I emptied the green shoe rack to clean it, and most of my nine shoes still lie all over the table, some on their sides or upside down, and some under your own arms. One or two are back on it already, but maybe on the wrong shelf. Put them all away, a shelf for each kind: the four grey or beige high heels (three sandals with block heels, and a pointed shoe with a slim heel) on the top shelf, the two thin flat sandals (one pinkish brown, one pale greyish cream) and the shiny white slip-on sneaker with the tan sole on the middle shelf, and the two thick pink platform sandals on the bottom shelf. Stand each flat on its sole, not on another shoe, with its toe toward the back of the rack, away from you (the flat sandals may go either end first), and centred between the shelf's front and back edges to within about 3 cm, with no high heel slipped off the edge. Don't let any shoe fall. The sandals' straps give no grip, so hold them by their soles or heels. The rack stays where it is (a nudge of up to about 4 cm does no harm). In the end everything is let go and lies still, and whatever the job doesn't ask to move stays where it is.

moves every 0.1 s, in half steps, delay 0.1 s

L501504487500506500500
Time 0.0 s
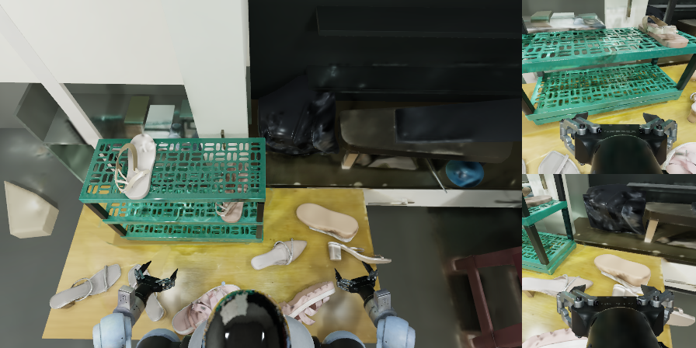C560 R583789321481557580597499524103e570749175 L418790322522560577596498474104e426749176

L504508473500512500500
L502520441499524498500e460422464
L505528417501534497500e450404461
L501548389497542499500
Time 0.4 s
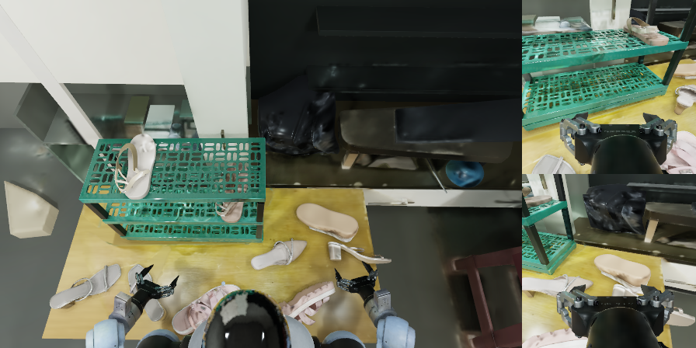C560 R583789321481557580597499524103e570749175 L421791314534557575592498460104e422741172

L505550377499548498500
L505554377502550499500
L510558381502550499500
L514560399502546499500
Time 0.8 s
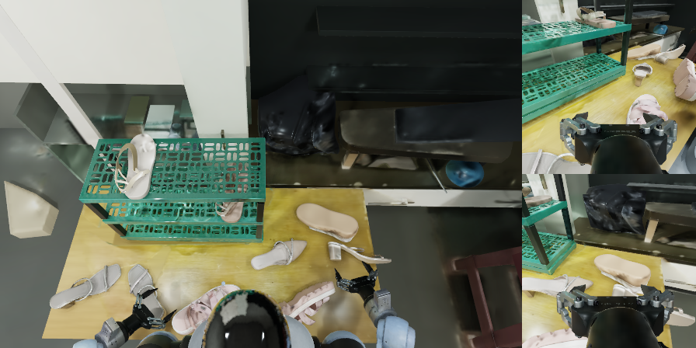C560 R583789321481557580597499524103e570749175 L424800290560555558570499429104e414729169

L517558417502540499500
L515542447502526499500e450480519
L512530471502516499500e453476517
L508516480499508498500
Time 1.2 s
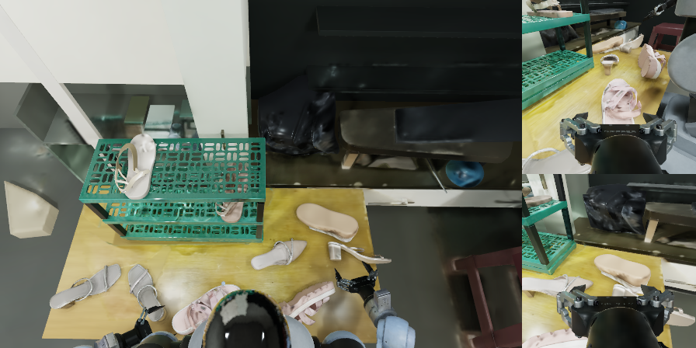C560 R583789321481557580597499524103e570749175 L427809276573553543551501414104e406726172

L502508492
hold
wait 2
L508510504
L513520508
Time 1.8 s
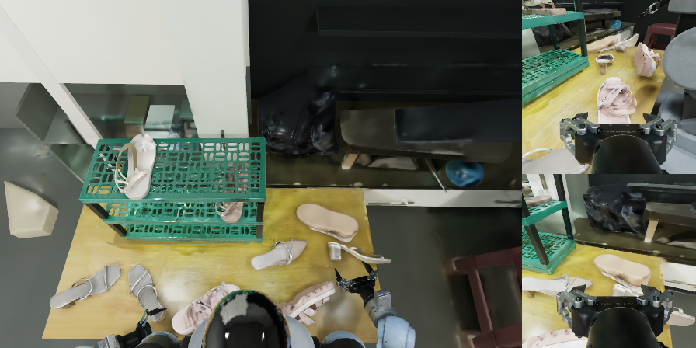C560 R583789321481557580597499524103e570749175 L428811274574553541549500413104e404725173

L524538515500502500500e485522517
L535554520e486536522
L546564522
L548566526501502497500
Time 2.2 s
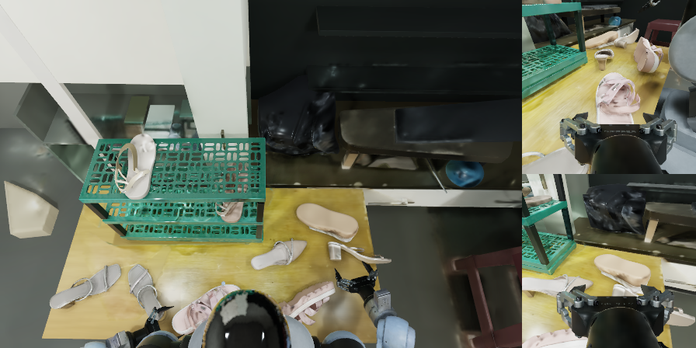C560 R583789321481557580597499524103e570749175 L432818277574554541548500412104e402729175

L543560524
L539554522
L531542518
L523532513
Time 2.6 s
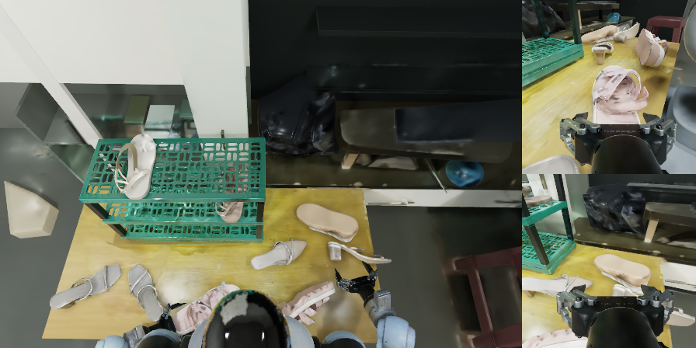C560 R583789321481557580597499524103e570749175 L441832282575553540547500412104e404740180

L513520508
L509512506
L505506504
hold
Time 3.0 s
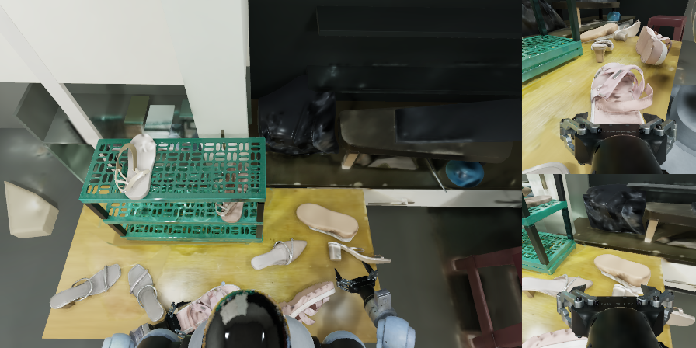C560 R583789321481557580597499524103e570749175 L444835283575553540547500412104e405743181

hold
hold
L500502500500500500460
L498500501500500500460
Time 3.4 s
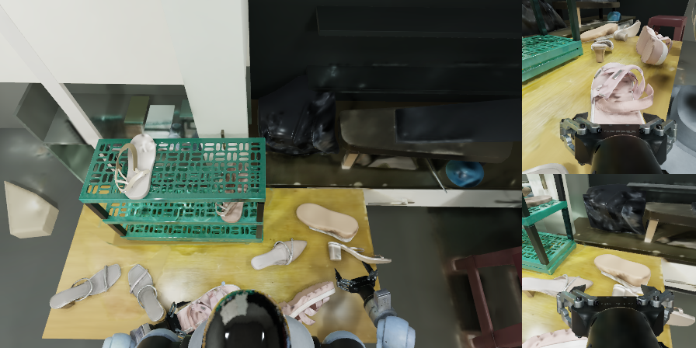C560 R583789321481557580597499524103e570749175 L444836283575553540547500412099e405744181

L500500500500500500460
L500500500500500500460
L500500500500500500460
L499500498500500500460
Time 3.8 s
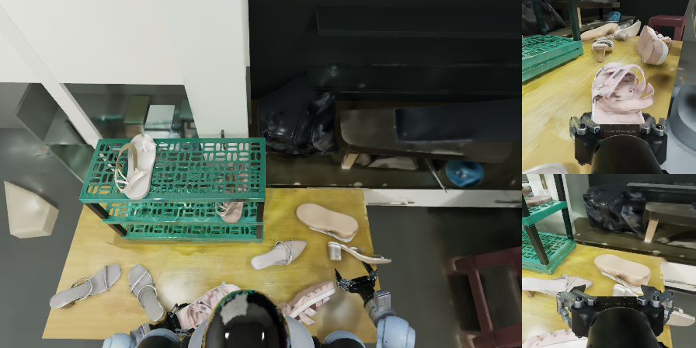C560 R583789321481557580597499524103e570749175 L444836283575553540547500412083e405744181

L500492500
L500486500
L500466500
L499450503
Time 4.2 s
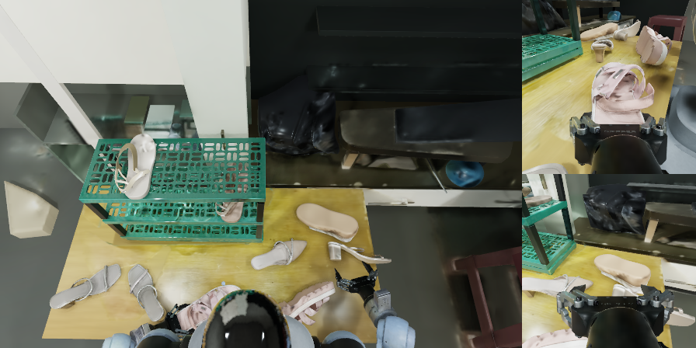C560 R583789321481557580597499524103e570749175 L444834283575553540548499412083e405742181

L499446503
L499446503
L499458503
L499470503
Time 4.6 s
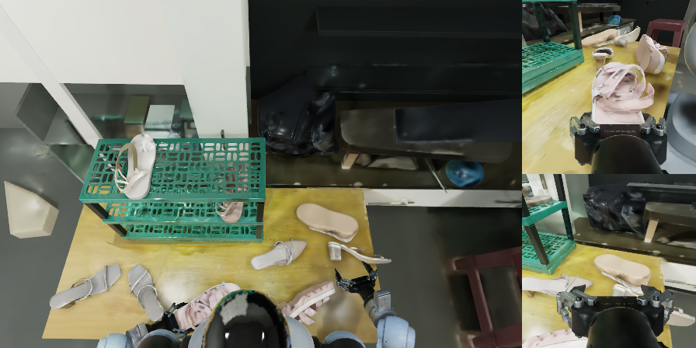C560 R583789321481557580597499524103e570749175 L444825283575553540548499412083e405738178

L499484503
L499490503
L499494503
L499494503
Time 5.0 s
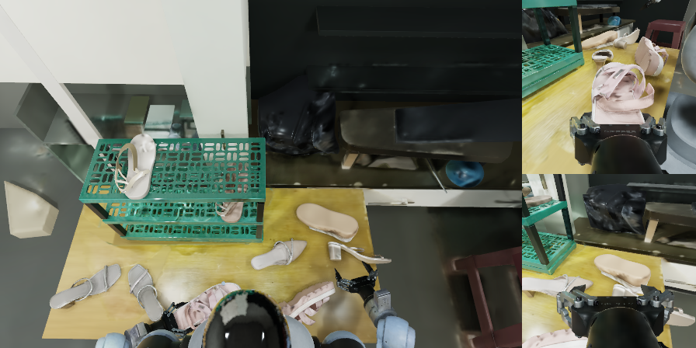C560 R583789321481557580597499524103e570749175 L444823283575553540548499412083e404736177

L499494503
L499494503
L499496503
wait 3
R495502496501490497476 L493494512499494498490
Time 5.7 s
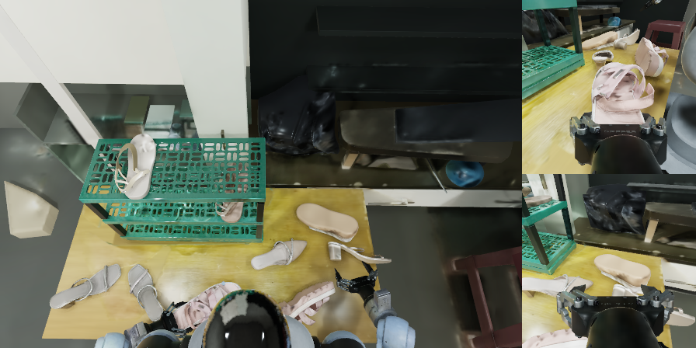C560 R583789321481557580597499524103e571749175 L444822283575553540548500412083e404736177

R492502491498482494476 L487488523499488498490
R487510477496464486483e583446495 L472478548499474496490
R480510470497448481500e606432504 L459470565500462493490
R478518459494436477500 L444466578500454493490
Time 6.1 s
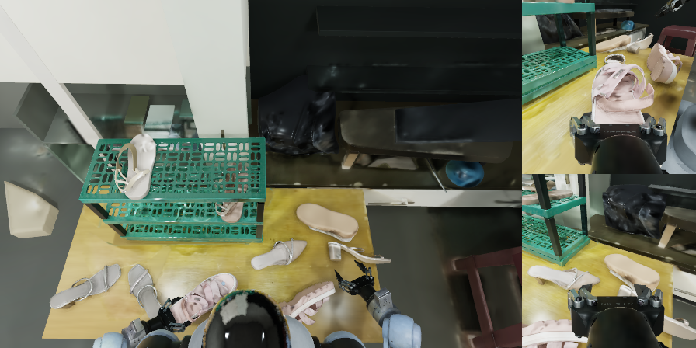C560 R579789319468559574589493544080e582743176 L440819290570551550559497419083e407737176

R476518456495428474500 L437464585501450494490
R477518458497426473500 L430466590503448498490
R477518458498426472500 L426468590504446499490
R475520459498426472500 L423472594506444501490
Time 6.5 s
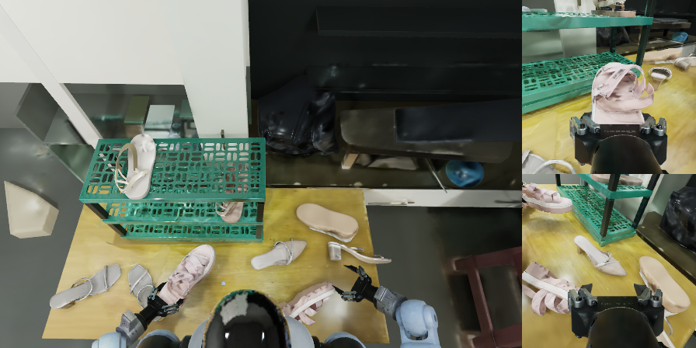C560 R572792310446569549551480584080e605731184 L426813308548549572585495447083e416741174

R471520459498426475500 L423474597504444502490
R465524458498424475500 L433478602502448503490e520552530
R465526458499424474500 L444480607503454505490e503560544
R466524463499430477500 L470490606502470503490
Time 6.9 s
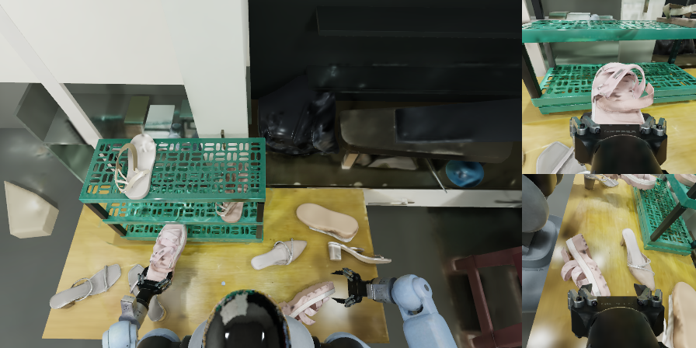C560 R566797301443580516495476597080e622722201 L408809327513550586599498486083e424752179

R465522466499438481500e560438609 L482494610503478501490
R473518474500456486500e540448582 L493500613503490501490e461568589
R481514479499472491500 L503504613e443554595
R489506491501486497500 L505510609498502501490
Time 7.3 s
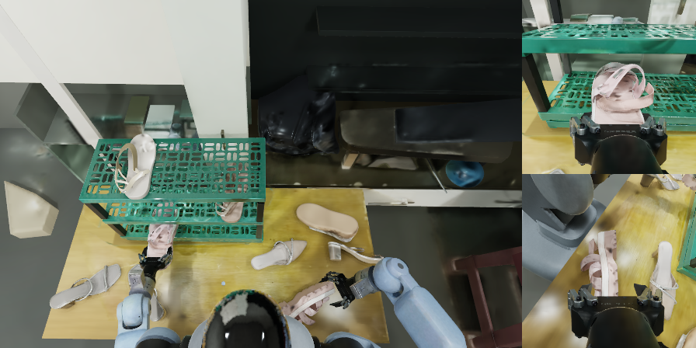C560 R560801295452587496456480587080e633713219 L404809349501549587600499499083e420766194

R496502498 L505510609
L503510599498500501490
L502516585
L501520559496500501490e471512560
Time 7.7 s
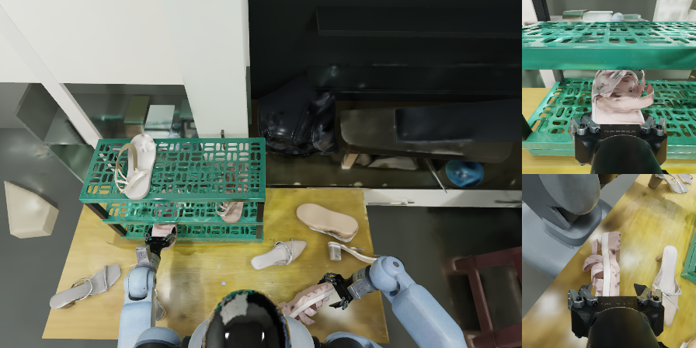C560 R559801295452588494452480585080e634711222 L405812369501551586600499499083e414775213

L499520539e468500543
L498516518
L501512509
Re503492505 L501504504
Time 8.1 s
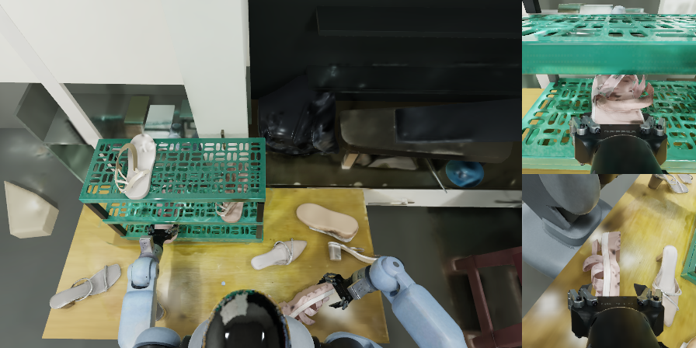C560 R559801295452588494452480585080e634711222 L405816375502553585600499499083e410776220

Re503492505 L501500504e489496505
L499498503e491496504
hold
hold
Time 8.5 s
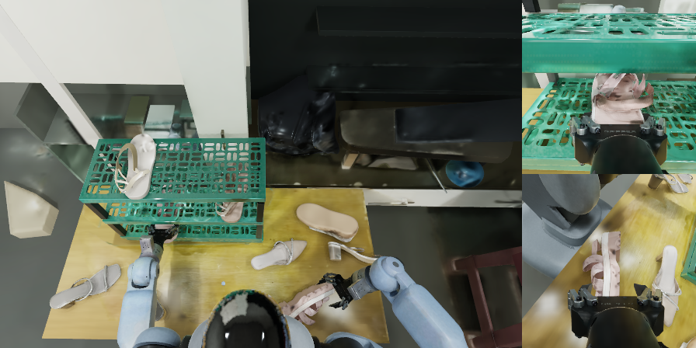C560 R559802295452588494452480585080e634711222 L405816376502553585600499499083e409776221

hold
hold
hold
hold
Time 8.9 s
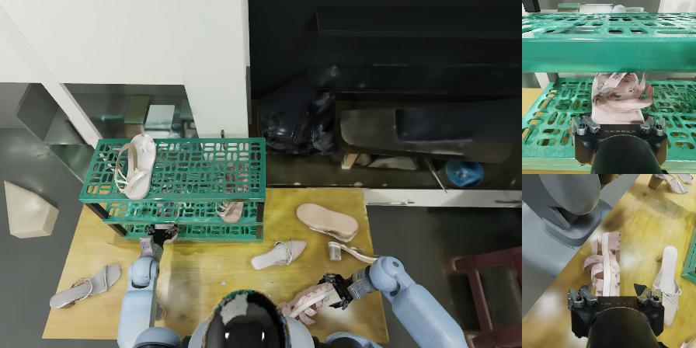C560 R559802295452588494452480585080e634710222 L405816376501553585600500499083e409776221

R493510500 L501500502498500501522
R487520499 L500500500498500501522
R477544491498502501500 L500498500500500500519
R469562489 L499504498497500499506e480490499
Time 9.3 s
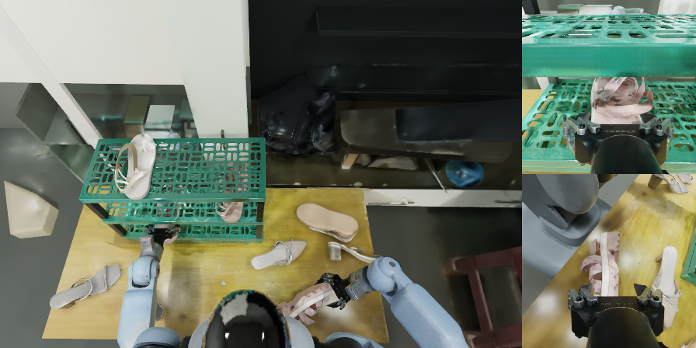C560 R557804295452587495452478585080e635708227 L405815376501552585600500499100e408775221

R468574485 L498502489e474484493
R467578486 L499496481
R473574484 L502482460
R479568483 L498466443
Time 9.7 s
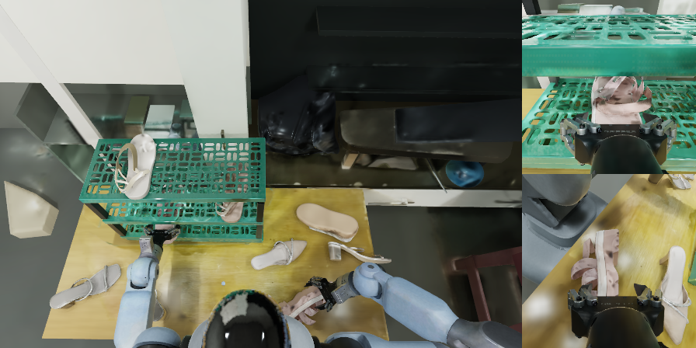C560 R548818295450587496454477586080e637698247 L405814373502553585600500498103e405773218

R486554486 L497458430e477454429
R489542488 L499454426e472444425
R493526497 L500464442
R499516498 L502476460
